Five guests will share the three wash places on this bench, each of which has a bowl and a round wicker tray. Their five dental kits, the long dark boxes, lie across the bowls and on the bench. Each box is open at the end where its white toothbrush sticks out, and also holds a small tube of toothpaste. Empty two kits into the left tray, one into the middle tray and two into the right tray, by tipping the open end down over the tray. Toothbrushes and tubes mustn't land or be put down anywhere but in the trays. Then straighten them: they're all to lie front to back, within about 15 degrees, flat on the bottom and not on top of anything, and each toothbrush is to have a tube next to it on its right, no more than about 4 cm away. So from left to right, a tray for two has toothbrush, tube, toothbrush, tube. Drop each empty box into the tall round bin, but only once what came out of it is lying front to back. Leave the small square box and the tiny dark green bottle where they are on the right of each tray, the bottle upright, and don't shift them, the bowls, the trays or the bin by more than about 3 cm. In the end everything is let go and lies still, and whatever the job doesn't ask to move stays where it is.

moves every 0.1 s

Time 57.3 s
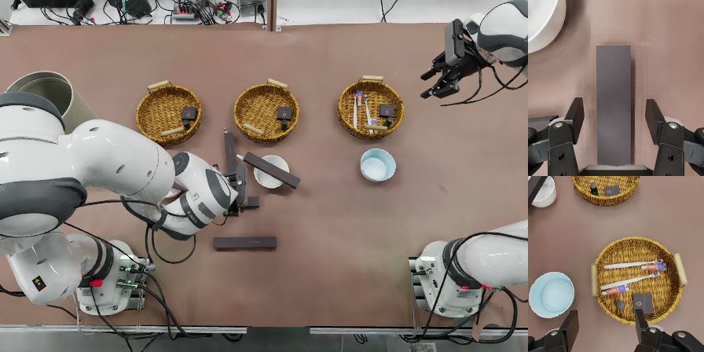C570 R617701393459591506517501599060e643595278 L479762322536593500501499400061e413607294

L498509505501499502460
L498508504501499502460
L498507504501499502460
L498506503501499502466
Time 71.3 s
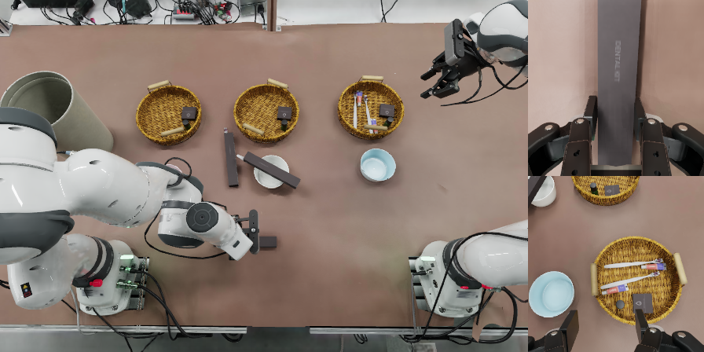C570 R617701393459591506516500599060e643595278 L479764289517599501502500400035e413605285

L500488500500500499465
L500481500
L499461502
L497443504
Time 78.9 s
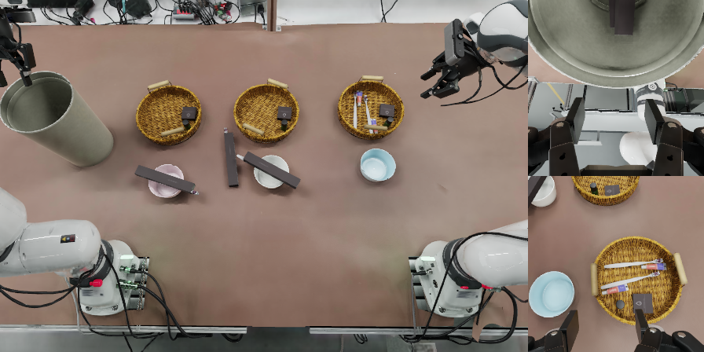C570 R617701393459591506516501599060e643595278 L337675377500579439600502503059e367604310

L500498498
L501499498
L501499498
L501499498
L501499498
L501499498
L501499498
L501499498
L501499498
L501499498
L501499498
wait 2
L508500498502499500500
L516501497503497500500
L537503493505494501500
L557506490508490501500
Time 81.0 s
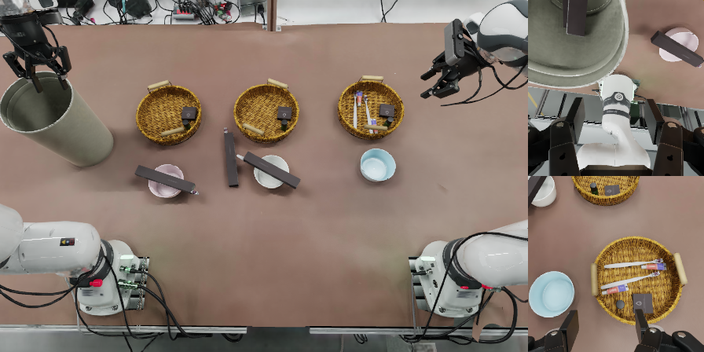C570 R617701393459591506516501599060e643595278 L365678374505586449598505518059e372598295

L601534475516481501500
L599536475515481501500
L597537475515480501500
L596537476514480502500
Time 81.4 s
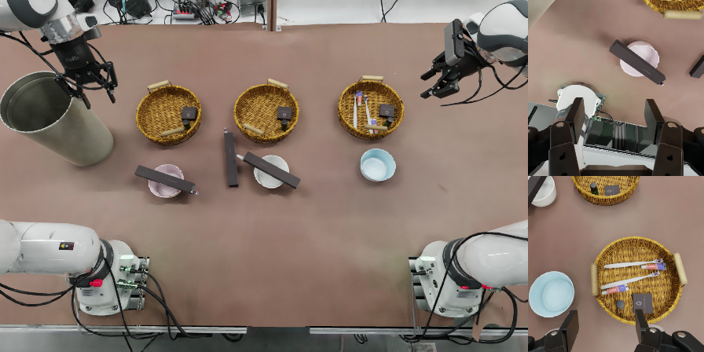C570 R617701393459591506516501599060e643595278 L393687369508592462594505534059e376595280

L596536477514480502500
L595534478514480502500
L594533479514480503500
L593532480513480503500
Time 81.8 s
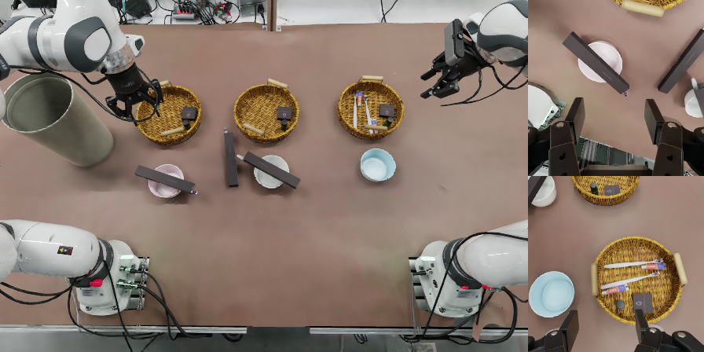C570 R617701393459591506516501599060e643595278 L421698363507597477587506549059e379595271

L592531480512480503500
L592531481512480503500
L592531483511480503500
L594533484510480503500
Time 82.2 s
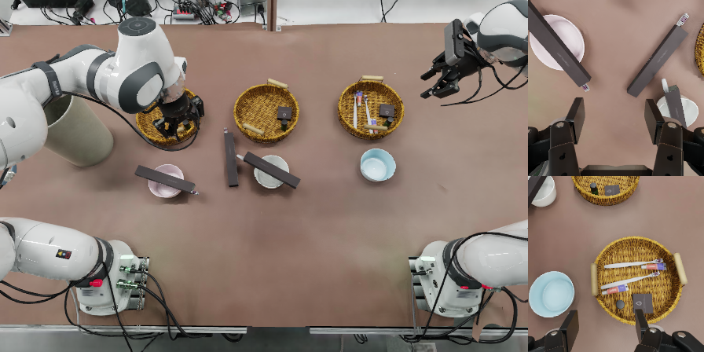C570 R617701393459591506516501599060e643595278 L445705357504599490579504561059e382595269

L593535487508481504500
L593537490508481506500
L597536493507482506500
L602536494506482505500
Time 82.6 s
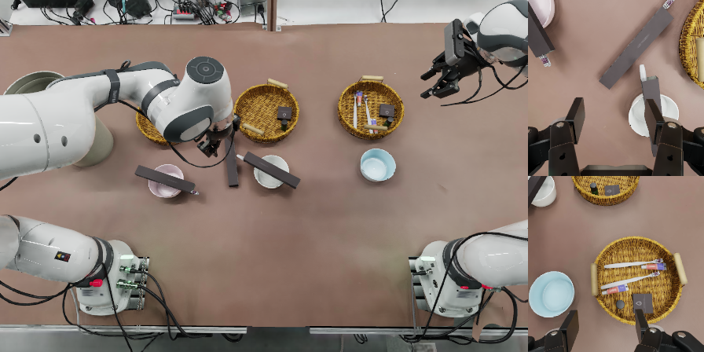C570 R617701393459591506516501599060e643595278 L472715350494600504566501575059e390597281

L602540495504483504500
L599545495502483504500
L582549496499486504500
L568551498499488504500
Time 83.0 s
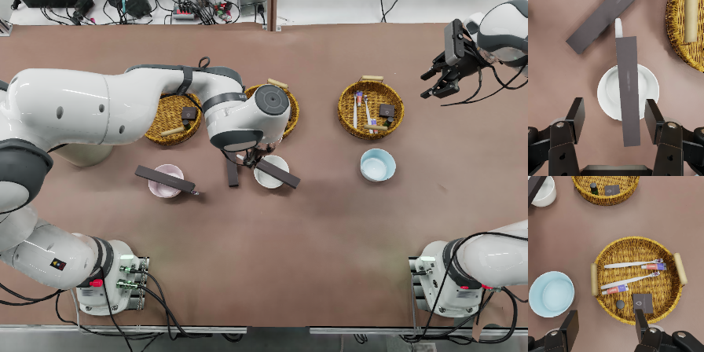C570 R617701393459591506516501599060e643595278 L498726346490599509557499582059e403605301

L546545502499491503500
L531536504499493502500
L517521505499495501500
L509510506500496501500
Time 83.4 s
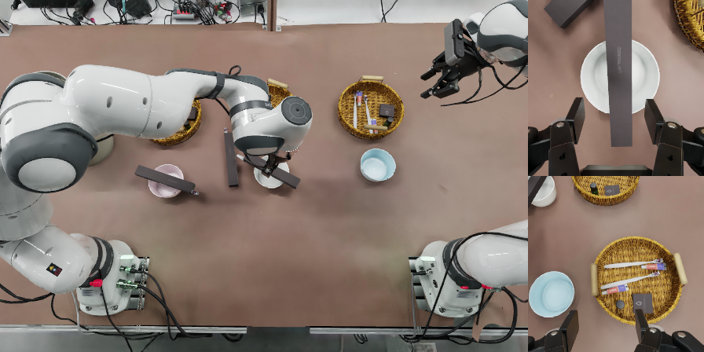C570 R617701393459591506516501599060e643595278 L507736346488599506553501585059e412614311

L504503506501496501500
L503501504502497501500
L503502503501497501500
L502503502501497501500
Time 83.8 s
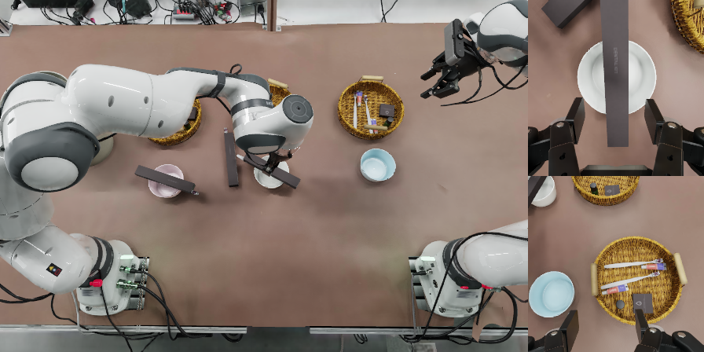C570 R617701393459591506516501599060e643595278 L507736347488599506553501585059e412614311

L502503502
L502503501
L502503501
L502503500
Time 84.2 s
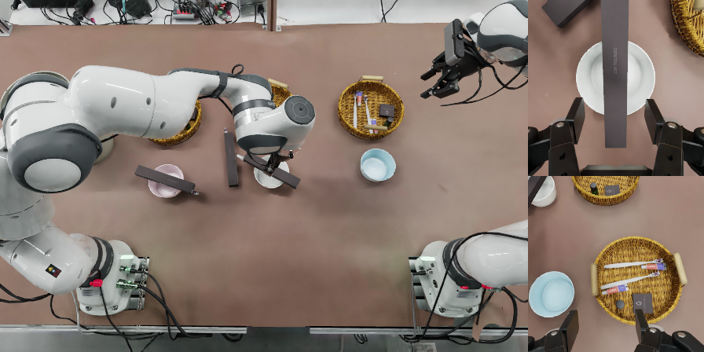C570 R617701393459591506516501599060e643595278 L508736347487599507551501586059e413615311

L501502500
hold
hold
hold
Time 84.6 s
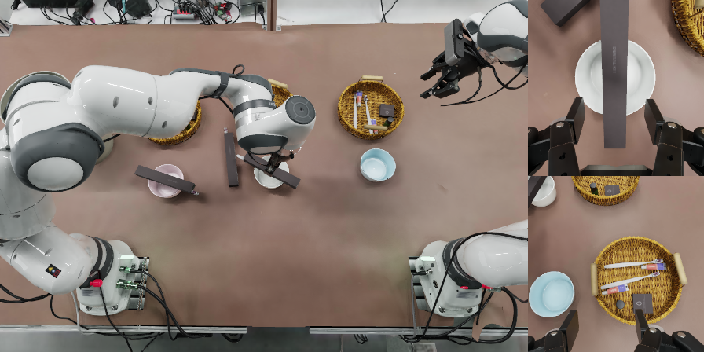C570 R617701393459591506516501599060e643595278 L508737347487599506551501586059e414615311

hold
L499505500501500502500
L499510500503500504500
L499523500505500508500
L501535499507500511500
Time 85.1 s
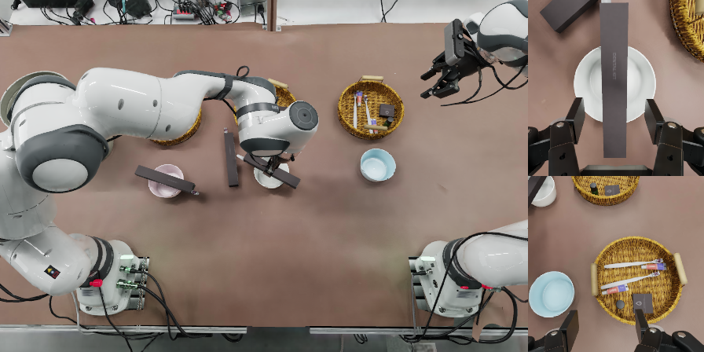C570 R617701393459591506516501599060e643595278 L507738347483598510551500586059e415616311

L503541499506500511500
L505542498504500509500
L505533500502500505500
L503523502
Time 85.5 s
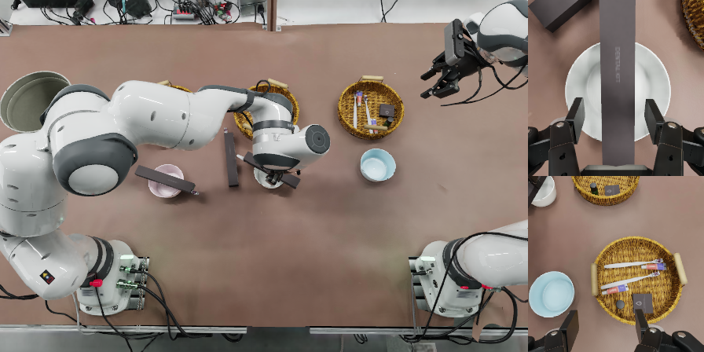C570 R617701393459591506516501599060e643595278 L507751346473595516551500586059e424624312

L501511504
L500503503
L501498502500500500460
L501497500500500500460
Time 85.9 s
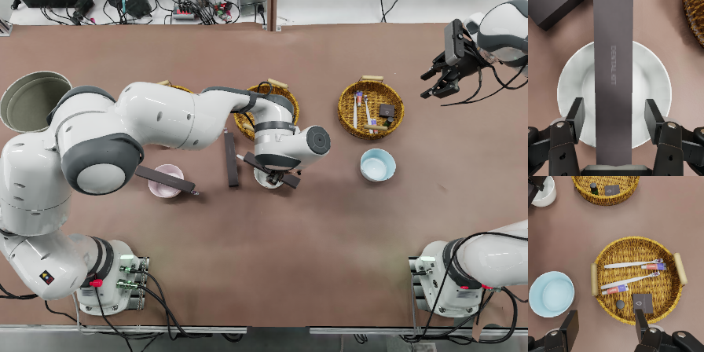C570 R617701393459591506516501599060e643595278 L507753347473595516551500586052e425626313

L500497499500500500460
L500497499499500500460e502496493
L499497499499500500465e502495492
L499495498499500500465
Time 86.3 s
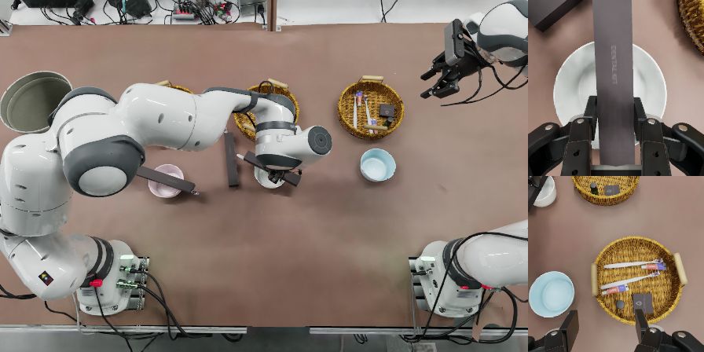C570 R617701393459591506516501599060e643595278 L508753348472594517551499586035e426626312

L498489495498500500465
L497483494
L496468496497501499490
L495455497496502499490
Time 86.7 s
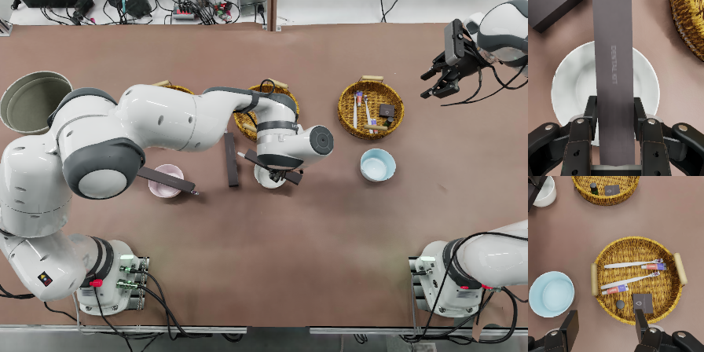C570 R617701393459591506516501599060e643595278 L509750349472594519551498586035e426625311

L492446505496509499490
L489442513495516499490
L484452529494527499490
L479465540492535499490
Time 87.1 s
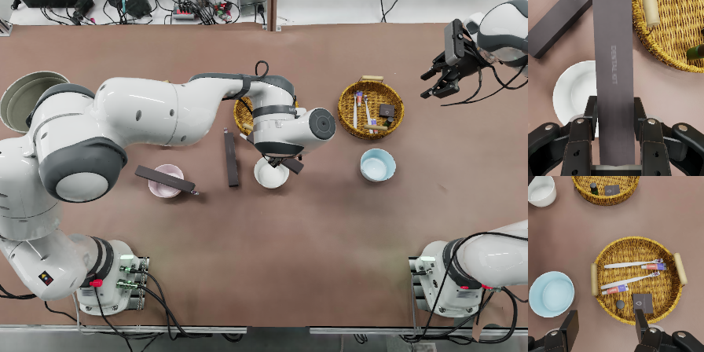C570 R617701393459591506516501599060e643595278 L510736355475594523562497579035e422620309

L474480551492542499490
L473490557492547498490
L474497557493548497490
L476499555493547497490
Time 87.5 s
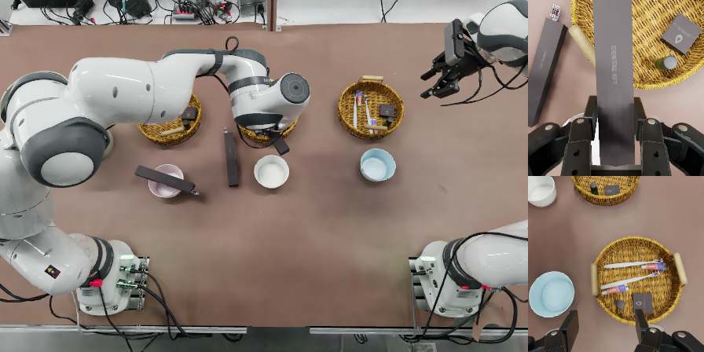C570 R617701393459591506516501599060e643595278 L503731377487596524591502541035e413617314

L480500544493541497490
L484501536492536497490
L492503521492527497490
L498505510492520497490e491504511
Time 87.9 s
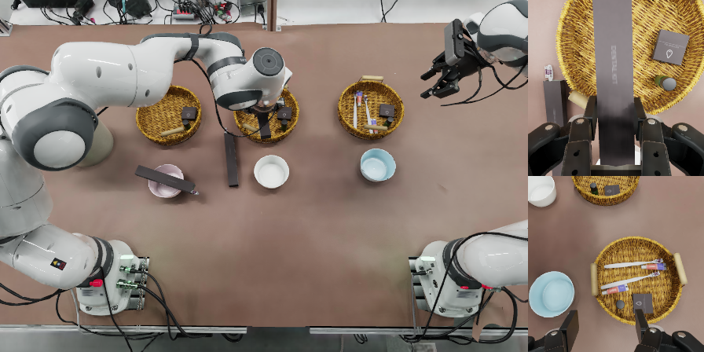C570 R617701393459591506516501599060e643595278 L497731390494597523599504509035e407617319

L504505501493512496490e496503506
L508502496494507496490
L508500496496504496490
L507499496496503496490
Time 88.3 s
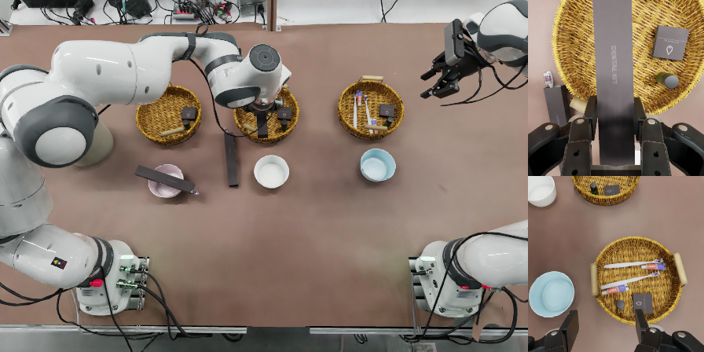C570 R617701393459591506516501599060e643595278 L497732391495598521600504503035e406618320

L507500496496502496490
L507500496496502496490
L505500497497502497490
L502500499
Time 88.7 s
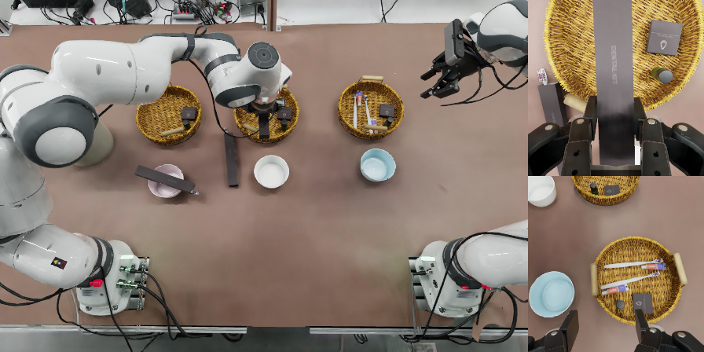C570 R617701393459591506516501599060e643595278 L499732390498598518600501501035e406618320

hold
hold
hold
hold
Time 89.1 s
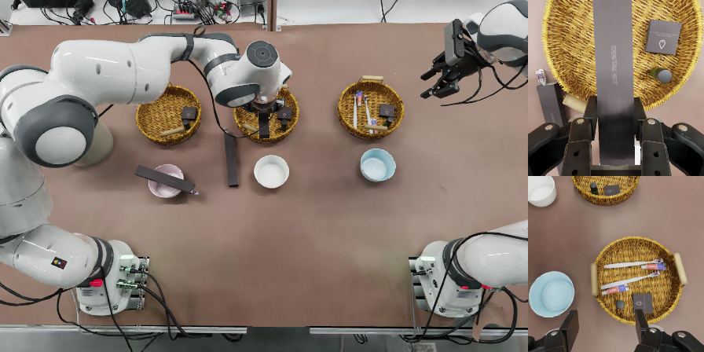C570 R617701393459591506516501599060e643595278 L499732390499598518600501501035e406618321

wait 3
L500503499499500500490
L500506499497500500490
L500513499494501500490
L501520501490502500490
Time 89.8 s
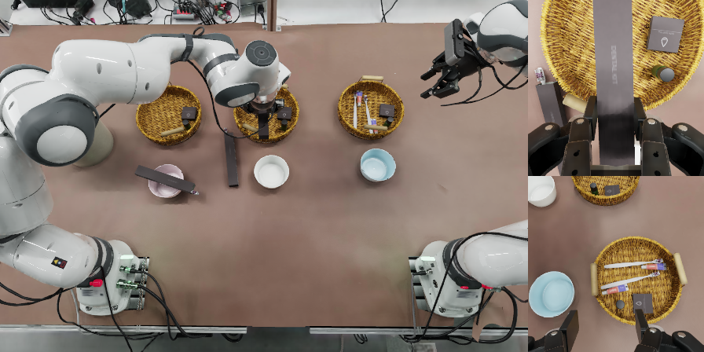C570 R617701393459591506516501599060e643595278 L498734389499599515600501500035e406619322

L501522505488502500490
L502522508486502500490
L503517512485501500490
L504513515484500500490
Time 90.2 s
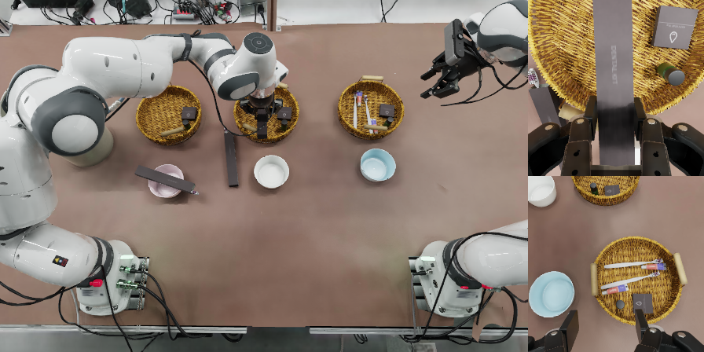C570 R617701393459591506516501599060e643595278 L497740392500600502600500498035e406625328

L504509517484500501490
L505507517485500501490
L506506514488500500490
L506505510490500500490
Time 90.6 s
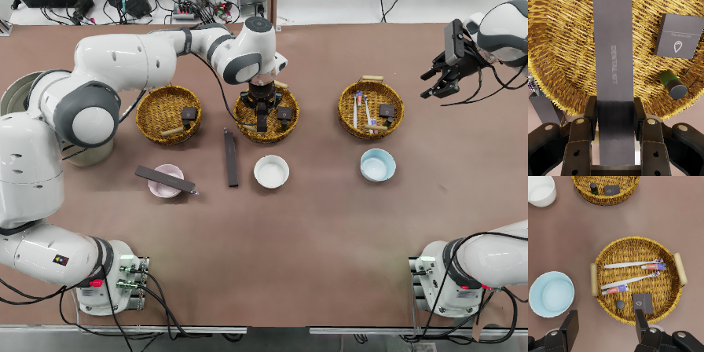C570 R617701393459591506516501599060e643595278 L497743397500599489600500498035e408634334

L505502504493500500490
L503500500496500501490
L502496494
L501493490
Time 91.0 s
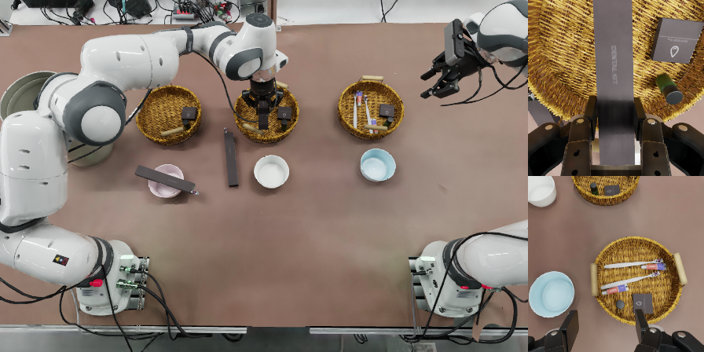C570 R617701393459591506516501599060e643595278 L499744398501599486600498498035e409637336

L500488481
L498484474498499502490
L495480467498499503490
L490477462498499504490
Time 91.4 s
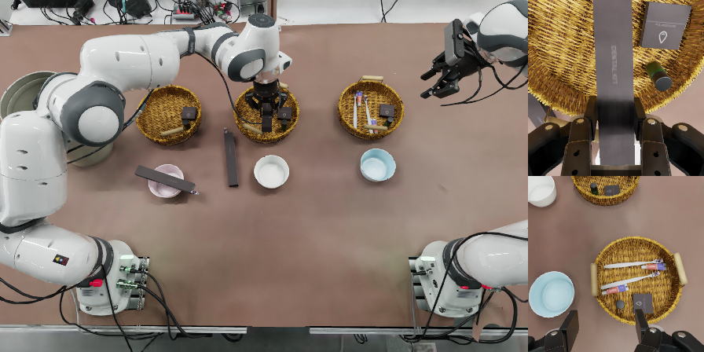C570 R617701393459591506516501599060e643595278 L502741394503599484600496496035e409636335

L485474459499498504490
L481473458499497504490
L478474459499497505490
L477475460500497505490
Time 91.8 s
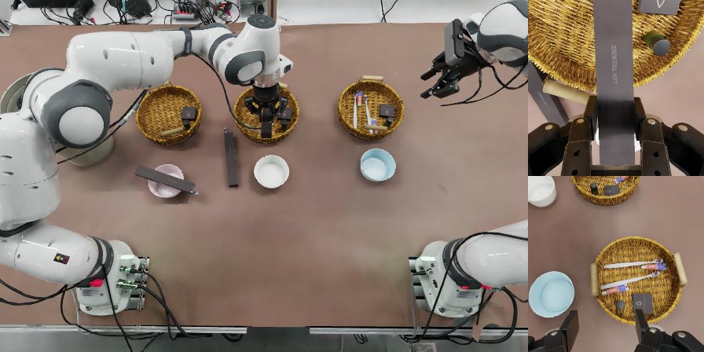C570 R617701393459591506516501599060e643595278 L501735385503598482600496495035e406629332

L477476460500497504490
L478477460500497504490
L478477461500496504490
L478477462501496504490
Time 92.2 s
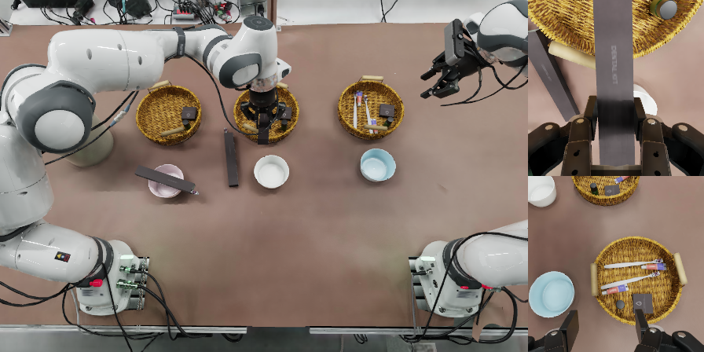C570 R617701393459591506516501599060e643595278 L499729375502598480600497495035e403621327

L478471467502496504490
L476465472502496504490
L463458481502496504490
L450454487502496504490
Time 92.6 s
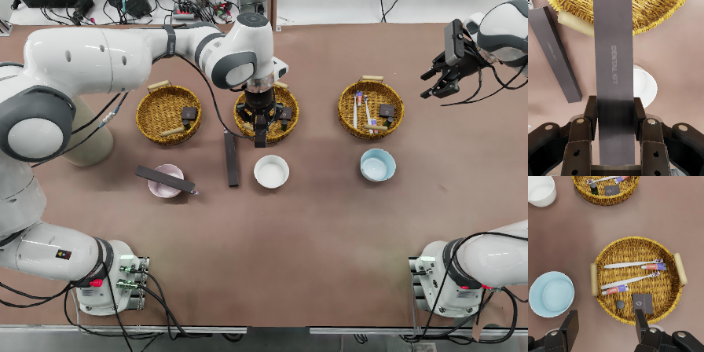C570 R617701393459591506516501599060e643595278 L496719370503598479600496497035e398614320

L431455491502497504490
L418457493502499504490
L409460492502499505490
L407462491503499506490
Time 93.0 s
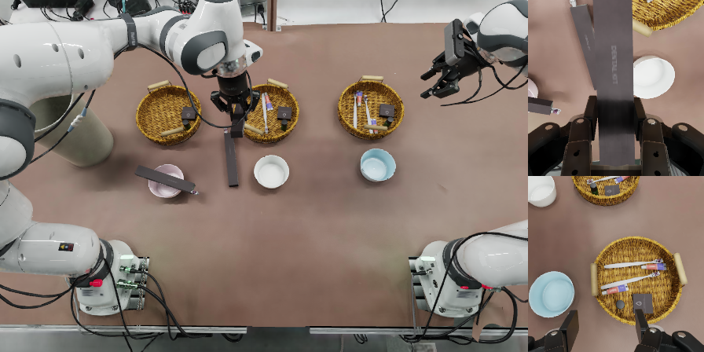C570 R617701393459591506516501599060e643595278 L478707371504598479600495498035e391605308

L408463489503499506490
L410463488503499505490
L412464488503499505490
L415465489503499505490
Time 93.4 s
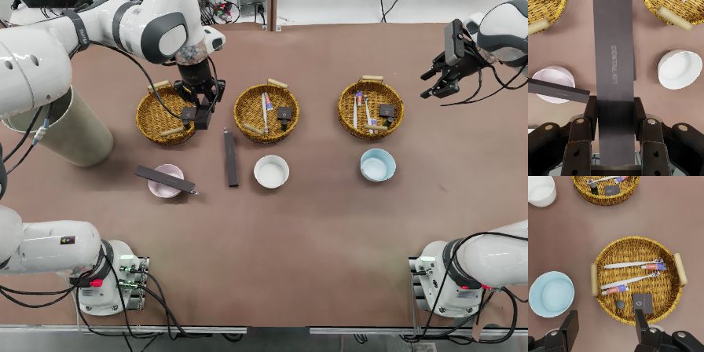C570 R617701393459591506516501599060e643595278 L455696372503598480600496497035e387598291

L430472489502498505490
L446478488502498504490
L466488488501498503490
L479495487500499503490
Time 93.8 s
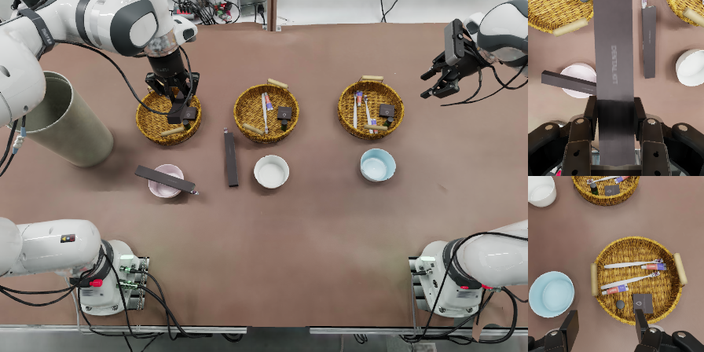C570 R617701393459591506516501599060e643595278 L443689372502598482600498497035e386596281

L486499488500499503490
L488500489
L489499489
L489498490
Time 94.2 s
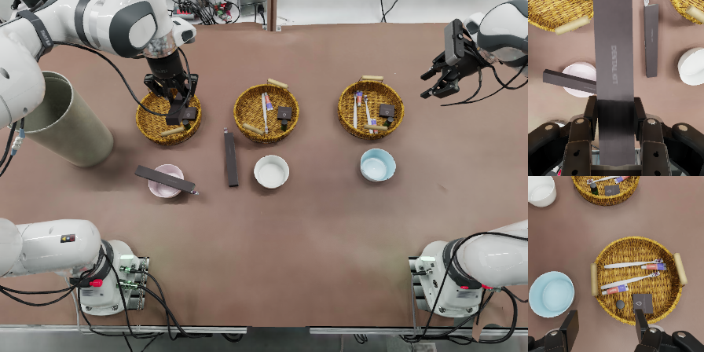C570 R617701393459591506516501599060e643595278 L441690371501598481600498497035e386596280

L490498491
L492497493
L495498496
L498499498
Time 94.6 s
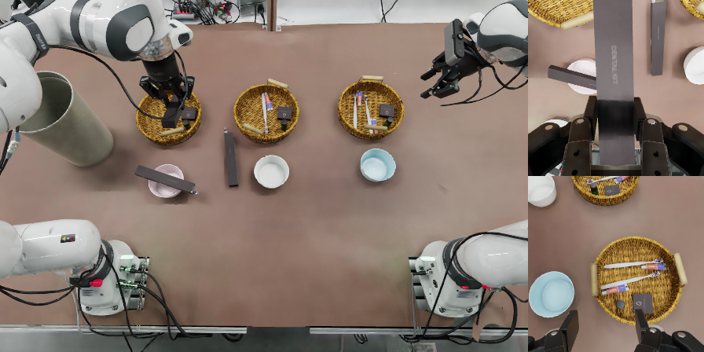C570 R617701393459591506516501599060e643595278 L439689369499598482600500498035e387596277

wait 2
L502501502
L502501502
L502501502
L502501502
L502501502
L502501502
L502501502
L508504506
L513507509
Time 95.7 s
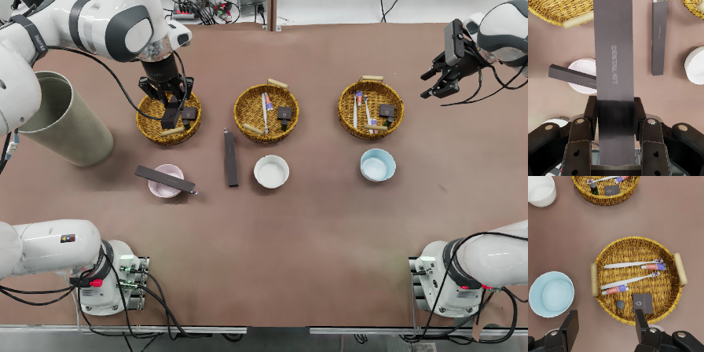C570 R617701393459591506516501599060e643595278 L439689369499598482600500498035e387596277

L529515519498500499490
L544522529
L561531540497499500490
L571539550497499502490
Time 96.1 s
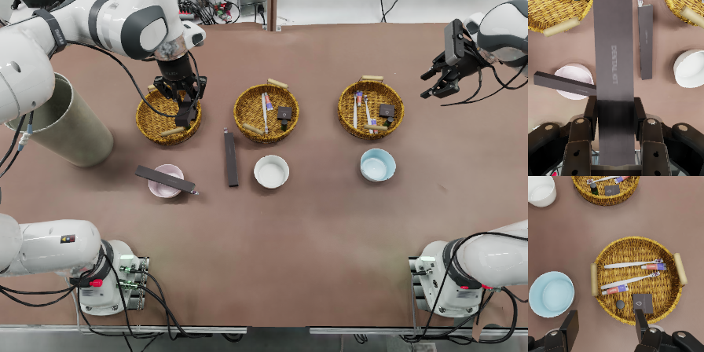C570 R617701393459591506516501599060e643595278 L449695373501598480600498497035e386598289

L579544556496499502490
L583547560496499501490
L584547562496498501490
L582547562497498501490
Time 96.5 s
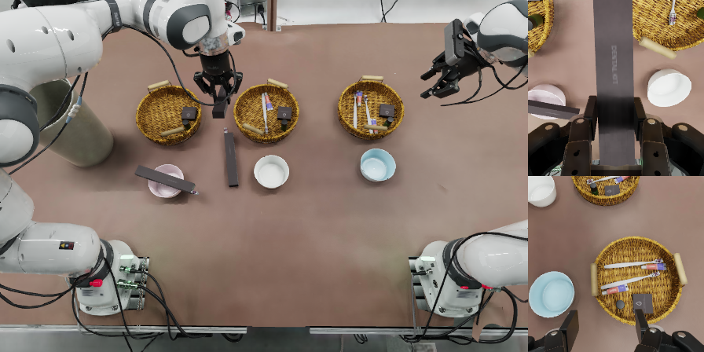C570 R617701393459591506516501599060e643595278 L471708386502597475600497496035e390611317

L570547555497497502490
L560548549498497503490
L542551539499497504490
L528553531501497504490
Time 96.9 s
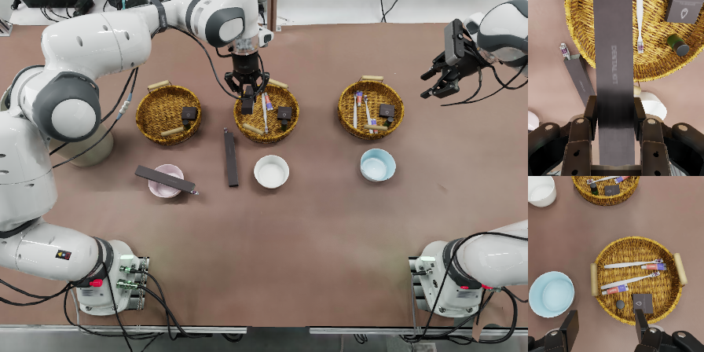C570 R617701393459591506516501599060e643595278 L487721396502596471600496496035e401629334

L515551522502497504490
L506547516503497504490
L503534514504497503490
L503524513505497503490
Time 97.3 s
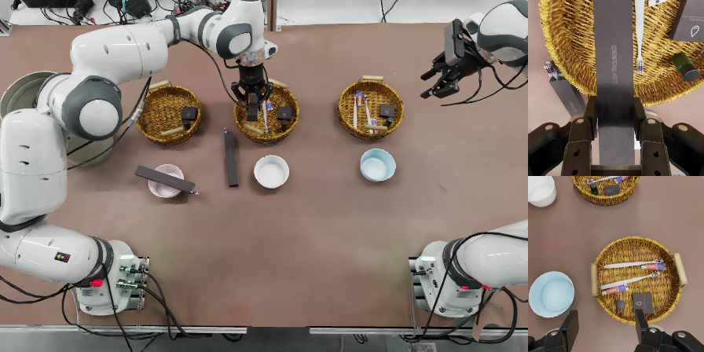C570 R617701393459591506516501599060e643595278 L490738398501595468600497496035e406640340

L503511513505497503490
L503504512506498503490
L503500512506498503490
L503500511506498503490
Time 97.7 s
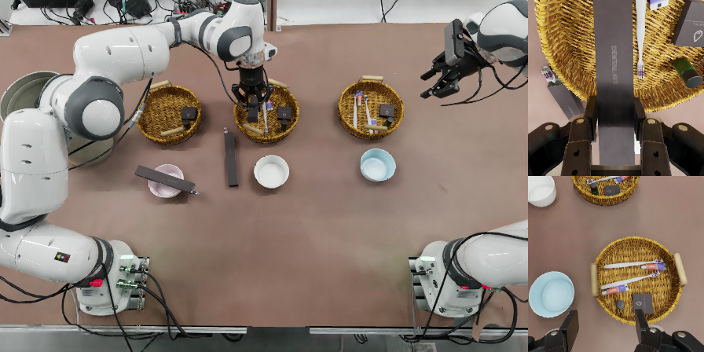C570 R617701393459591506516501599060e643595278 L490740399502595468600497497035e406641340

L503500511505498503490
L502500511505498503490
L503500508504498502490
L503501505503499501490
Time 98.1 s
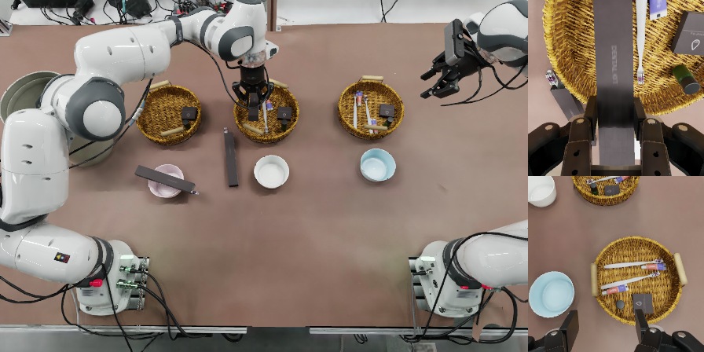C570 R617701393459591506516501599060e643595278 L491739401500596472600500498035e407642340

L502502503
L501502501
hold
hold
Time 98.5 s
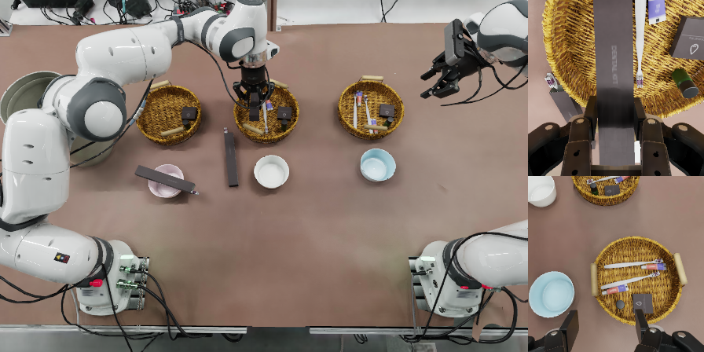C570 R617701393459591506516501599060e643595278 L491740401499596473600500498035e407642340

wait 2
L500502499
L500506499
L500512499
L499518499
L499518499
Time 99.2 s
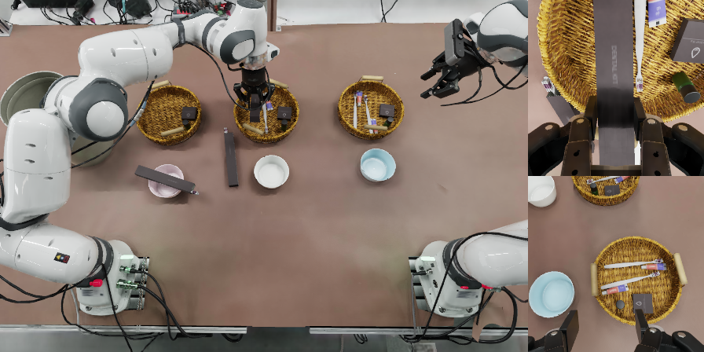C570 R617701393459591506516501599060e643595278 L491743402500596473600500498035e407643341

L499516498
L498511499
L498506499
L497502500
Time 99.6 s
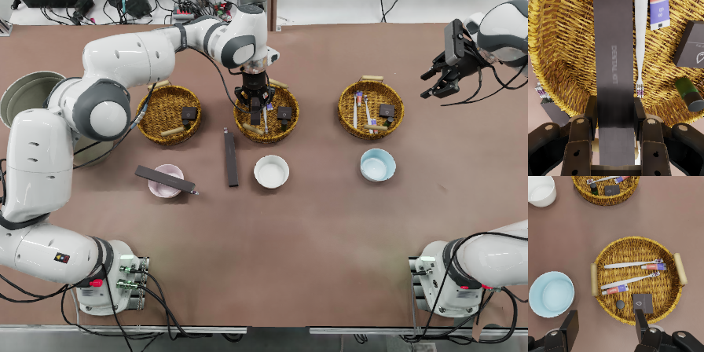C570 R617701393459591506516501599060e643595278 L492747401500596473600499498035e408645341

L497500500
L497500500
L497500500
L497500500
L497500500
L498499500
L499498500
L502498500
L505498500
L508498500
L511498500
L511499500
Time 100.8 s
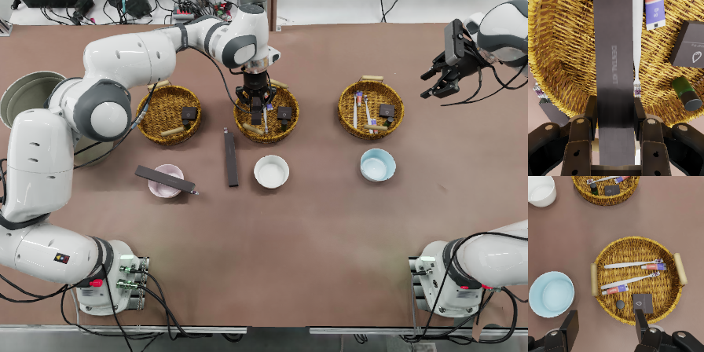C570 R617701393459591506516501599060e643595278 L493746401501596474600499498035e408645341

L510500500
L506501500
L503501500
hold
